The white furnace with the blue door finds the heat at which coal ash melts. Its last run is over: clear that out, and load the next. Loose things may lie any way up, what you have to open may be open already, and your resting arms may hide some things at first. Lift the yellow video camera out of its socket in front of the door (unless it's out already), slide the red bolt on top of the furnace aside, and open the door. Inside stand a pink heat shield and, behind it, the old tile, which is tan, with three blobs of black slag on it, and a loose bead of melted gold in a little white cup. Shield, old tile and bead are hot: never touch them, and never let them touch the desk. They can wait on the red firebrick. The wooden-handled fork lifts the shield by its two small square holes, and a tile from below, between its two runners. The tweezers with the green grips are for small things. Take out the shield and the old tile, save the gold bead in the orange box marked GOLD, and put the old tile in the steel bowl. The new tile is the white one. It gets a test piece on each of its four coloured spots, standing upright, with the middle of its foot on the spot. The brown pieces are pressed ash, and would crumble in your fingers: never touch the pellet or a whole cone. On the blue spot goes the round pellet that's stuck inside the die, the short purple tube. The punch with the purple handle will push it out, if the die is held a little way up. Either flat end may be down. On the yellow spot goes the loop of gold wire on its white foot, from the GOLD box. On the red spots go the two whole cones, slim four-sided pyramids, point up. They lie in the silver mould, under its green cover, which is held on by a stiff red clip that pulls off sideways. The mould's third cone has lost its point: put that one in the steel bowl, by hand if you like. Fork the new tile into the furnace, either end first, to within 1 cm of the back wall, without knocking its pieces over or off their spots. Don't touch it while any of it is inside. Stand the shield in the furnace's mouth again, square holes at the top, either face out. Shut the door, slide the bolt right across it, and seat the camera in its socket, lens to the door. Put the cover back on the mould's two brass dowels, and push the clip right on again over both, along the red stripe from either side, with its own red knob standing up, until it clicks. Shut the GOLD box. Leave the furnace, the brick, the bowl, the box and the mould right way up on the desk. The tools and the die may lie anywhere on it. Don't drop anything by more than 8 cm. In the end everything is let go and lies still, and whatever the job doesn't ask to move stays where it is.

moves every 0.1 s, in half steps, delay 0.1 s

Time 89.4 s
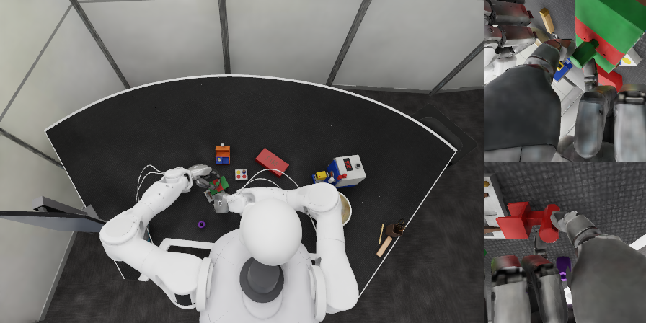C567 R479810318505596526598501478018e573729303 L470796342561572467526522594016e397727271

L507486518510500501490e503528488
L499484520510498503490e503530486
L493484521510496503490e503528482
L486484523510494503490e503528480
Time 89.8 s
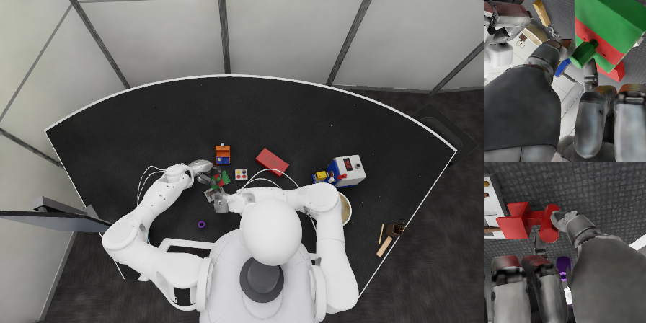C567 R479810318505596526598501478018e573729303 L471792347560575473525514596016e398733268

L476484524510492505490e502528478
L466488523509490507490e502526476
L456488523509486507490e500524474
L449490522509486507490e500522472
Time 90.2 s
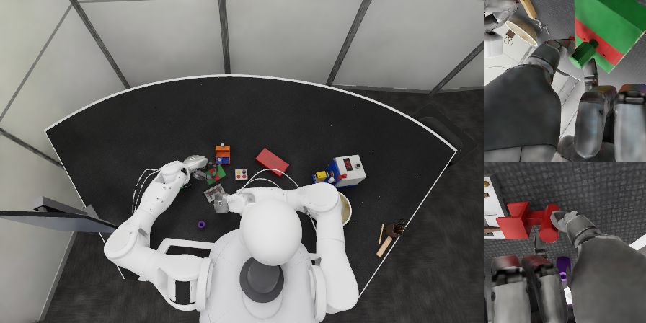C567 R479810318505596526598501478018e573729303 L464787353558580486516506599016e398740263

L445492518507486510490e500520472
L441494514505484510490e500518472
L441496510505484508490e500514474
L442498508505486508490e498510476
